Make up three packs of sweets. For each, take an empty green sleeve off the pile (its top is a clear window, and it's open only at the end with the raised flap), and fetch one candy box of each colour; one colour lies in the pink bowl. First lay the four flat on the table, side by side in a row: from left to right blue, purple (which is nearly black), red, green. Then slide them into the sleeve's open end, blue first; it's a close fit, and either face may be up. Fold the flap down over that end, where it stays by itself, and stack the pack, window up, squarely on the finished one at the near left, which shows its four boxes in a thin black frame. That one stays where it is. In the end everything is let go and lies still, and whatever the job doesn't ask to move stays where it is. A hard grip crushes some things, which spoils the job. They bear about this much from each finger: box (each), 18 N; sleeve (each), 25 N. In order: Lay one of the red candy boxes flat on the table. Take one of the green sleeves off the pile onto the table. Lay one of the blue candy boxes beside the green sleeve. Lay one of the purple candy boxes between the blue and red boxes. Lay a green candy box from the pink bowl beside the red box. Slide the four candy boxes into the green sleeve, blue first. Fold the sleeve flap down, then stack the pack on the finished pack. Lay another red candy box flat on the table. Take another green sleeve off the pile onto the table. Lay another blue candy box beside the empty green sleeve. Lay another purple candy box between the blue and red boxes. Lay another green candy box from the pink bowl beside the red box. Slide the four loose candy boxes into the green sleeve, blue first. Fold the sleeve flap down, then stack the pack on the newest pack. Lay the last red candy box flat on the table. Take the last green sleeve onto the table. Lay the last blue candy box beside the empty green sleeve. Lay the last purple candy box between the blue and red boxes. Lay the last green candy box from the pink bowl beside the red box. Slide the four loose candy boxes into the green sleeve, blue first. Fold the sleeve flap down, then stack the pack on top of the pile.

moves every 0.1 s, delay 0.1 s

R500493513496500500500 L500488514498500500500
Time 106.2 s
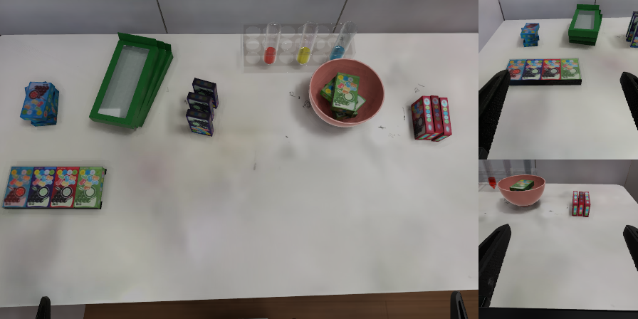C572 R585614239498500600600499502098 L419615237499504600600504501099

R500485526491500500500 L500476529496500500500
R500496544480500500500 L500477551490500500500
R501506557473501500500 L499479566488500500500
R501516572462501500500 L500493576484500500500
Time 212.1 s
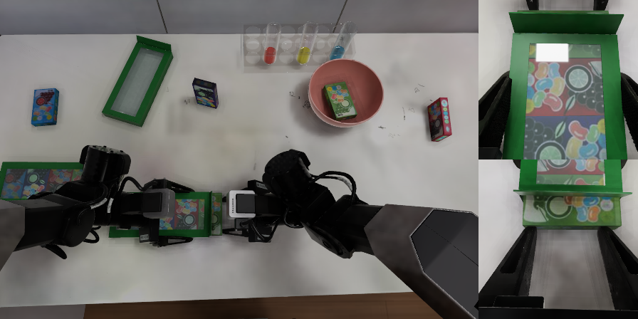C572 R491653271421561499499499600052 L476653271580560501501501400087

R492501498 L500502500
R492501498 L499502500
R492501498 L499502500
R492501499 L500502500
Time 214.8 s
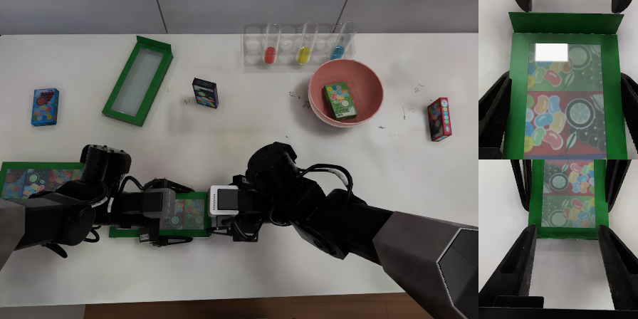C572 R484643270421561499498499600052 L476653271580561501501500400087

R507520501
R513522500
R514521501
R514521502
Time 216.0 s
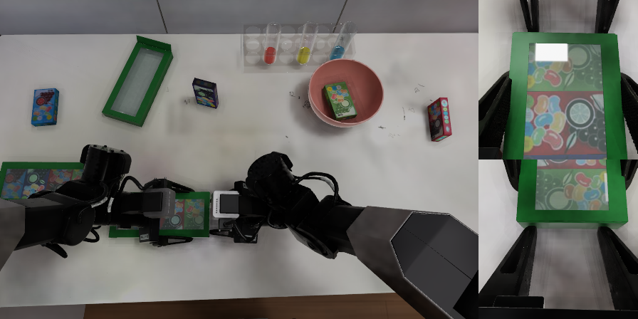C572 R485654270422562500500500600052 L476653271579561501501500400087

R500498499
R503497499
R509495500
R514493500
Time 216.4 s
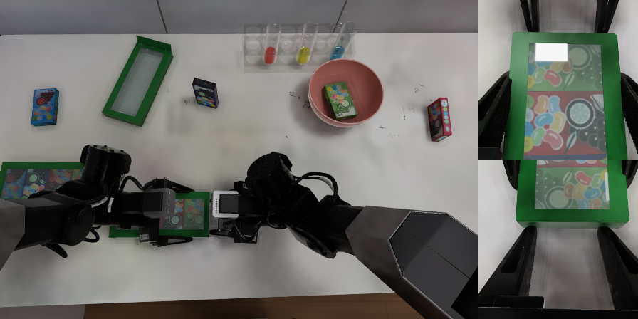C572 R485654269421562498498501600052 L476653271579561501501500400087

R512494502
R507495504
R504497503
R503498502
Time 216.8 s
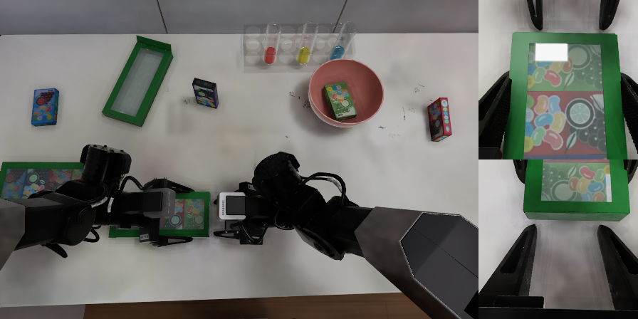C572 R487653269421562498498500600052 L476653271579561501501500400087

R503499502
R503499502
R503499502
hold
hold
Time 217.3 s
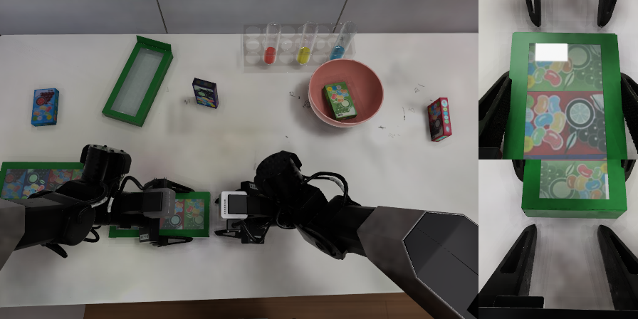C572 R488653270421561499499500600052 L476653271579561501501500400087

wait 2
R504497500 L499495500
R508493500 L499490500
R514486503497506498500 L498481500
R518480506494511496500 L498473501
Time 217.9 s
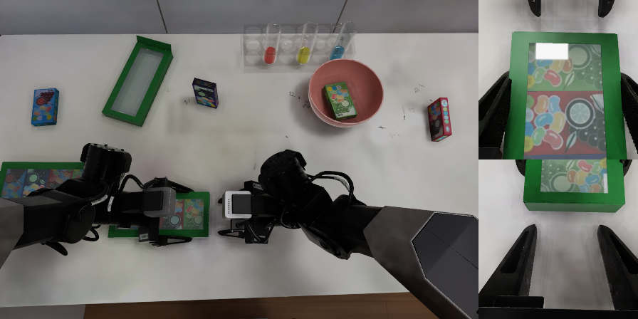C572 R490652270422562499500501600052 L475652270578562499501498400087

R528474511490520493540 L487464507503500497500
R537470517488526491540 L477458512505500496500
R545468523486535490532 L458461518504499497500
R550469527485542488513 L447464522504499497500
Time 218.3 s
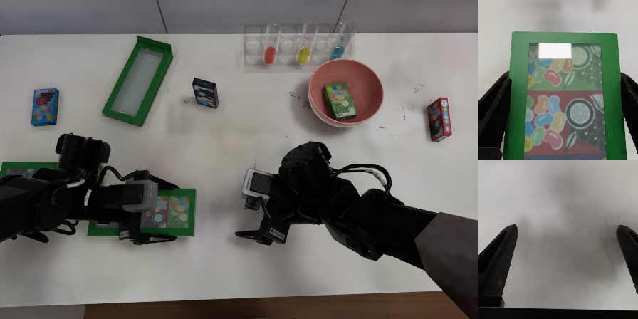C572 R503646273433573509532518593090 L468643271578563498499497400087

R550473527486545489500 L440473525502498498500
R548476526487546490500 L439481525501498498500
R546482524489546490500 L443489523500497498500
R544485524491546490500 L447494521501497498500
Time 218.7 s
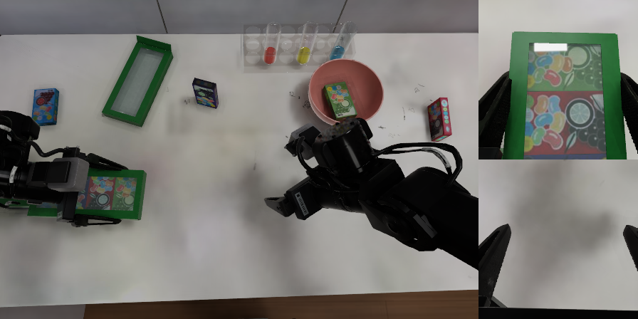C572 R523638283460588527584524548098 L445636278578562498497500400087

R543488523493546490500 L455498517502498498500
R542491523495545490500 L461501515502497499500
R542495522497545490500 L471504511
R542497522499545489500 L478505509
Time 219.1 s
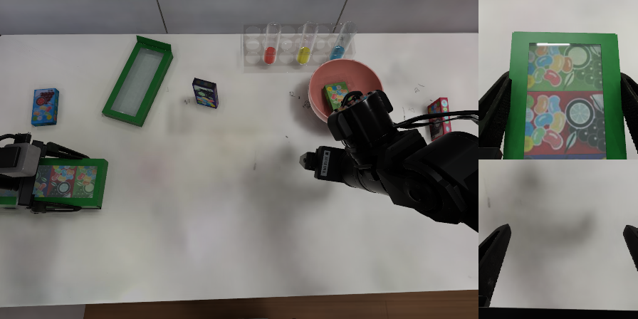C572 R541632291494594535597513481098 L427637284579561499499499400087

R543499522501544488500 L487505505
R543501523503543488500 L494505503
R544503524506541488500 L499500502
R546504525507540487500 L500496502
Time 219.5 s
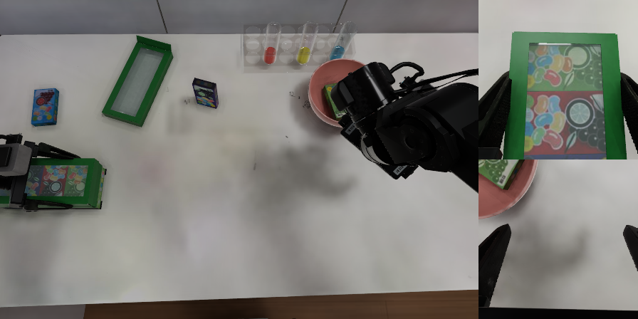C572 R559629299530590532567504426098 L422642285579561499500499400087

R549506525509539486500 L500494502
R551508527511537485500 L500494503
R549512525510530486500 L501494503
R546514523509525487500 L501494502
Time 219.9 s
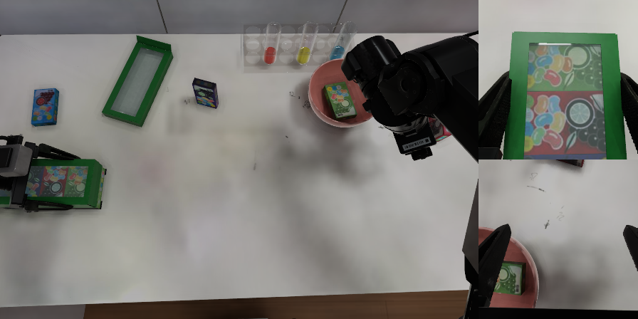C572 R578627309560577522521512403098 L422642284579561499500499400087

R541516518507520490500 L501494502
R537518515505515492500 L500495502
R529519511504510494500 L500497501
R522519509503508495500
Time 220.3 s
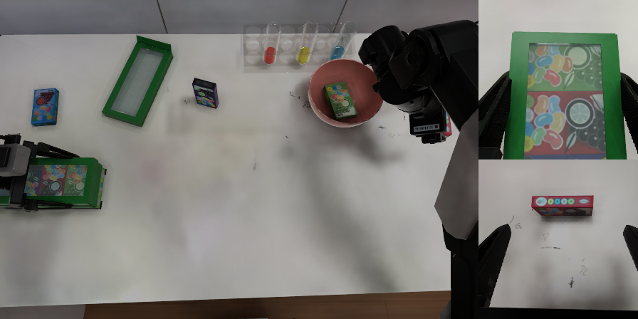C572 R593630315574566514498522403098 L422641285579561500500500400087

R513515506502504497500
R507514506
R503508503
R502503501
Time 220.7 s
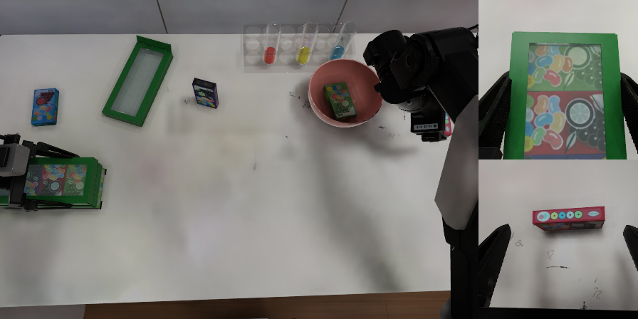C572 R598636318576564511494525403098 L423641285579561501500501400087

hold
hold
hold
hold
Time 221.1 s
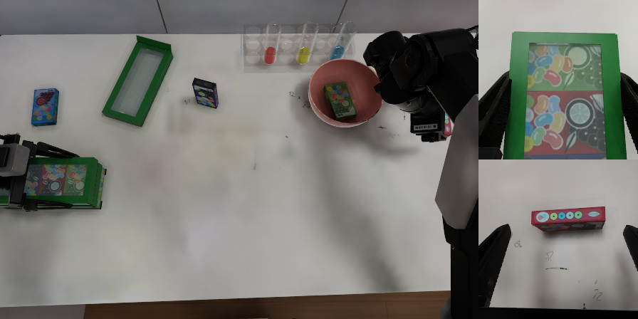C572 R598636318577563511494525403098 L423641285579561501500501400087

R504507503 L498505499499501500500
R507515505500500499500 L496510498498501501500
R511520503 L497512498
R512522502499501498500 L498511499
R511519500 L500507499
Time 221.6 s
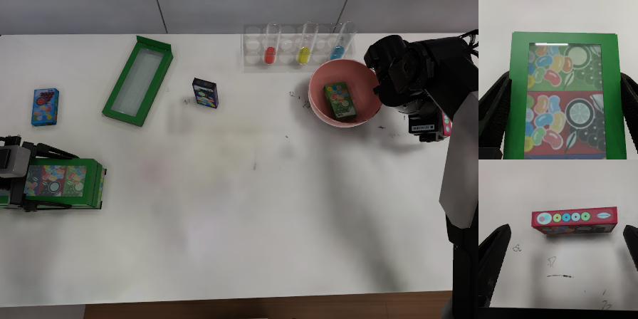C572 R600642320577562512494525403098 L421642285579562500499501400087

R508517499 L500505499
R506512498500500500495 L500504499
R505508498500500500495 L500503499
R502502499500501500491 L500503499
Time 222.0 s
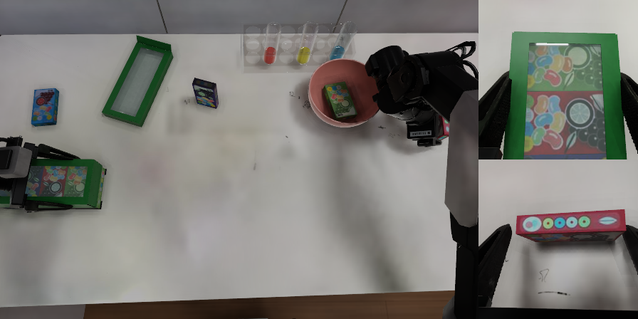C572 R603648320578562511494525403095 L421643285579562500499501400087

R501499500500501500491 L500503499
R500500501501500500492 L500503499
R500501500500500500495 L500502499
L500502500
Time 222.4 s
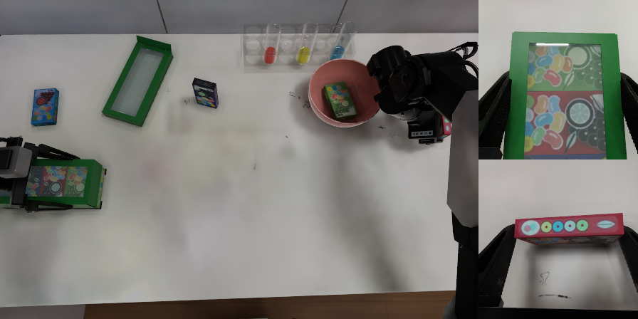C572 R604648320578561511494525403086 L421643285579562500499501400087

L500502500
R500500500500500500506 L500502500
hold
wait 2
L500501500500500500514
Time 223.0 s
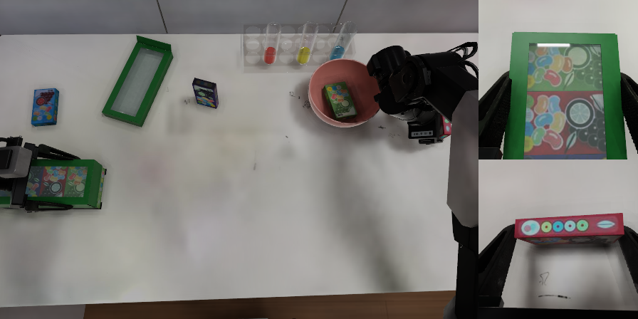C572 R604648320578561511494525403086 L421643285579561500500500400087

L500501500500500500512
L500500500500500501508
L500497500
L500494500
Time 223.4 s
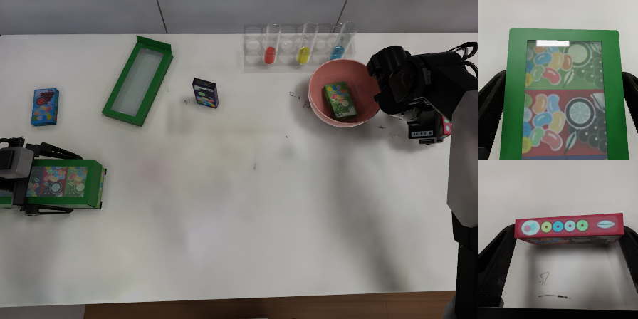C572 R604648320578561511494525403086 L421644285579562499499499400097

L500491500
L500487500
L500484501
L501479504501498500500
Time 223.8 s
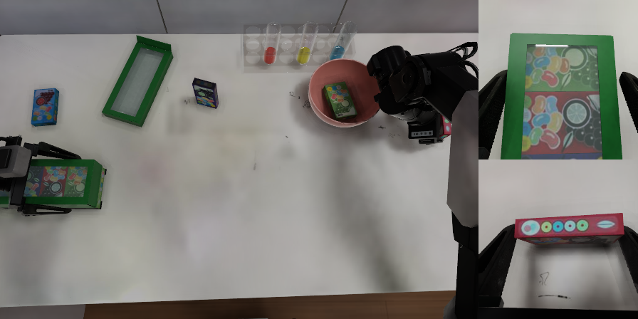C572 R604648320578561511494525403086 L421642284579561499499499400097

L501476507501497501500
L505476519501492502500
L510476530500487503500
L515480539501483504500
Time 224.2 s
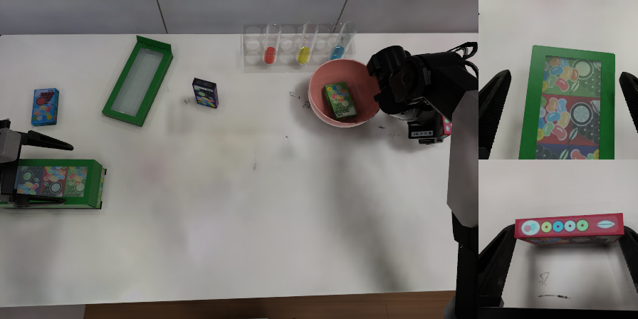C572 R604648320578561511494525403086 L422635289578563505510495401097

L517483545502479505500
L518486548502476505500
L520488548501475506500
L521491549500473506500
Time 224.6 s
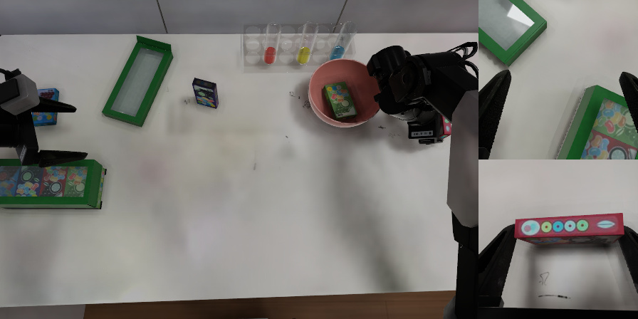C572 R604648320578561511494525403086 L427630308567568528544493411097

L522493550499472506500
L523496550499472506500
L524497553500472505500
L523502549499477504500
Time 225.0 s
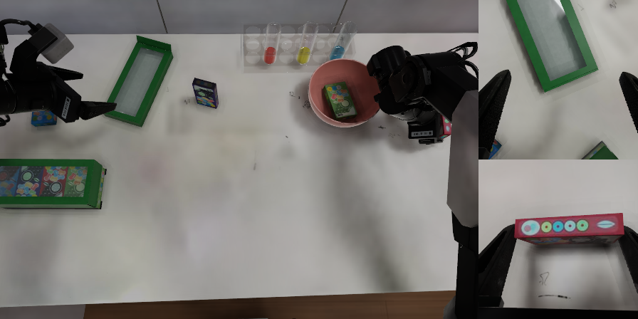C572 R604648320578561511494525403086 L433628328543575550579496439097

L521506544499481504500
L518509536499485503500
L518511531499489502500
L513514521499492501500
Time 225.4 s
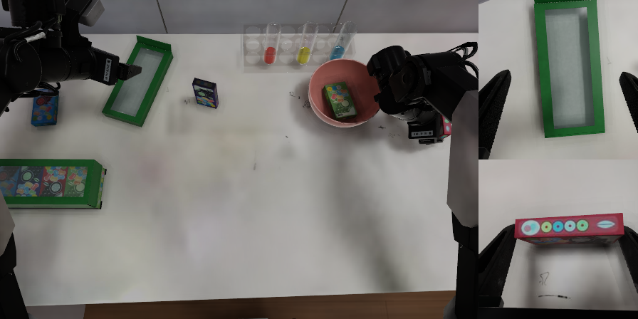C572 R604648320578561511494525403086 L440631346522579558594499465097

L510517514500495501500
L505515506
L504510503
L502504501
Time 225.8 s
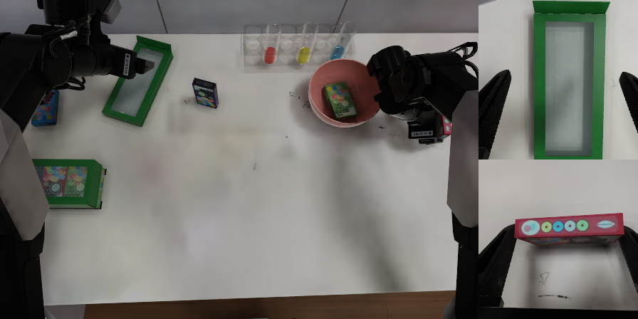C572 R604648320578561511494525403086 L443637350519579558595500469097

hold
L501498500
L501497500
L501497500
L501497500
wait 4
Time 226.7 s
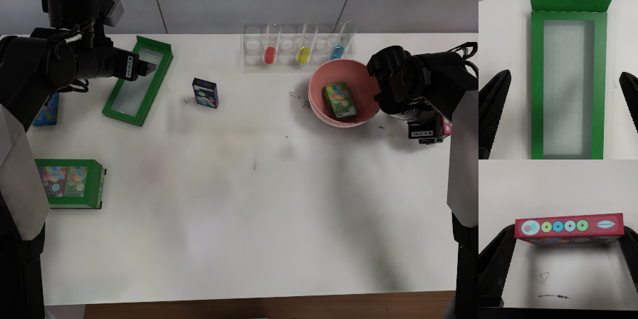C572 R604648320578561511494525403086 L443639350519579558595500469097

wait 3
L501508496
L502516492
L502525489500500500500
L502529490
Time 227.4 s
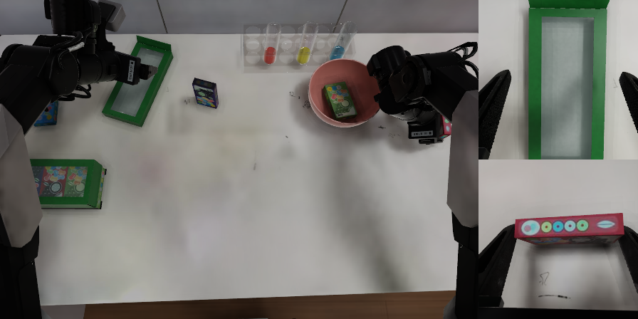C572 R604648320578561511494525403086 L443641348519578559595500470097

L501526493
L500522496
L499516499500500500495
L499514499500500500495
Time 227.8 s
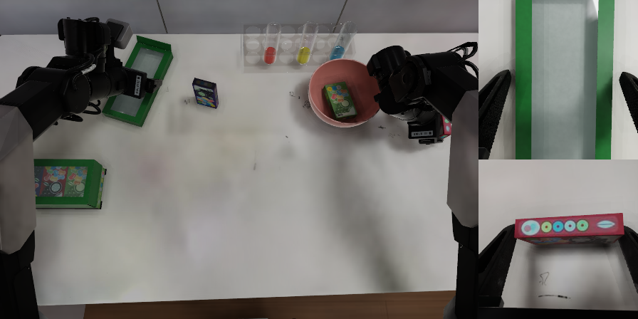C572 R604648320578561511494525403086 L444649347519578560595500469097

L499509499500500500491
L499506499499500500491
L499504500499500500491
L499503500499500500495
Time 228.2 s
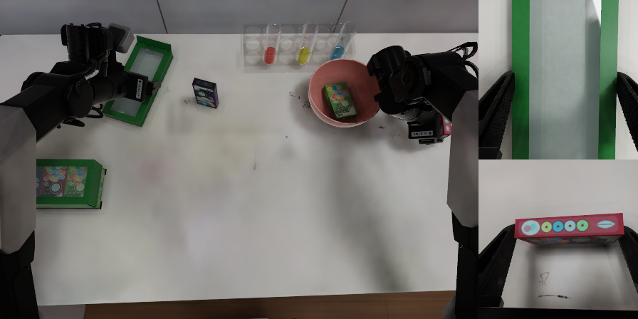C572 R604648320578561511494525403086 L444651346519578560595500470087

L499503500
L499504500
L500504500500500500506
L500503499
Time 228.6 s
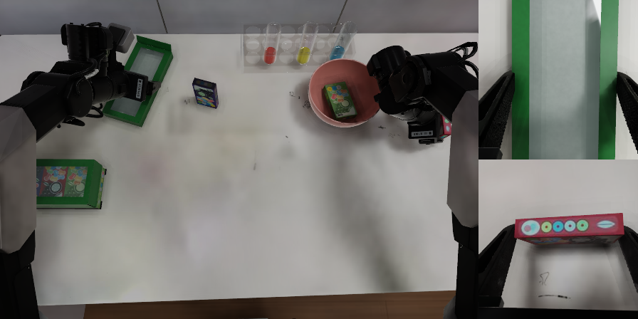C572 R604648320578561511494525403086 L444651346519578560595500470087

L500502500
L500502499
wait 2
L500502499
hold
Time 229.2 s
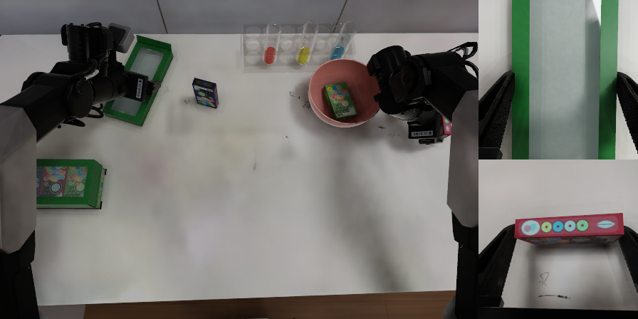C572 R604648320578561511494525403086 L444651347519577560595500469087

hold
L500496500
L500491500
L500484499499501501500
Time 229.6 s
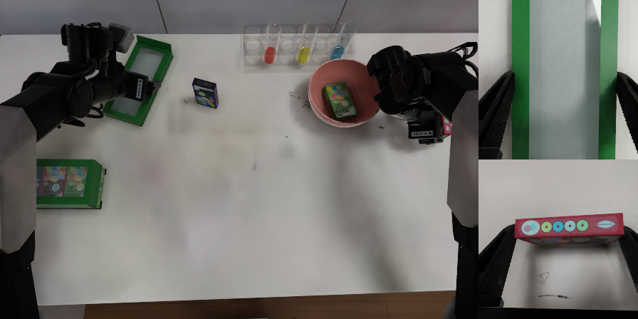C572 R604648320578561511494525403086 L444651346519578560595500469087

L500477500
L501464499502505500500
L503455496503508499500
L505444485504512499500
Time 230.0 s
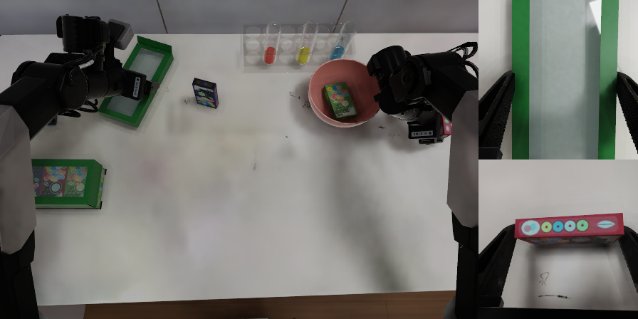C572 R604648320578561511494525403086 L445645343522581554593499463087

L506437475505515499500
L509442459504519499500
L512449447503523499500
L513464437501525499500
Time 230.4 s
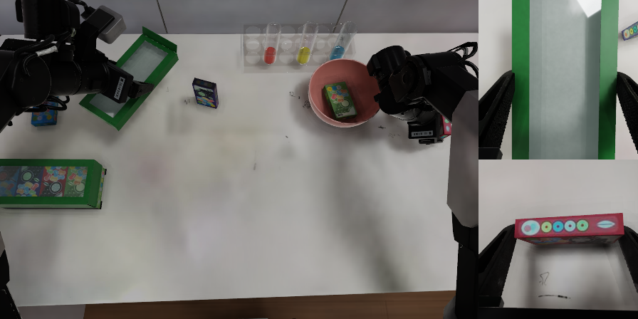C572 R604648320578561511494525403086 L449628331535579550582500442087

L514473434501526499500
L515486431501526499500
L515494430501527499500
L515506431501527500500
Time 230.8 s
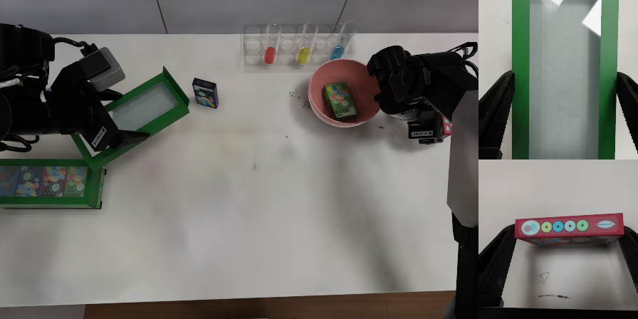C572 R604648320578561511494525403086 L455622306552579533554499416087

L515513434500525500500
L514522443500522499500
L512528451501520499500
L508533463501516499500
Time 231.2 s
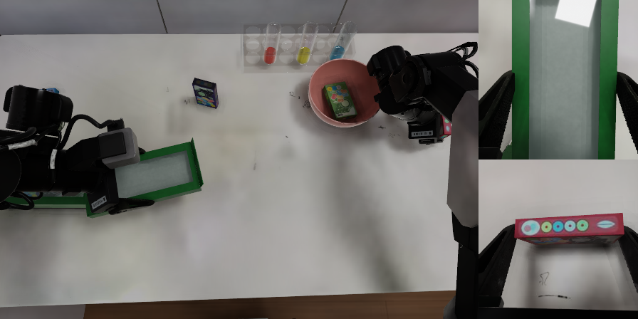C572 R604648320578561511494525403086 L461631279561579511519499402087

L507534471500513499500
L505532483500510500500
L504532489500509500500
L502527495500506499500
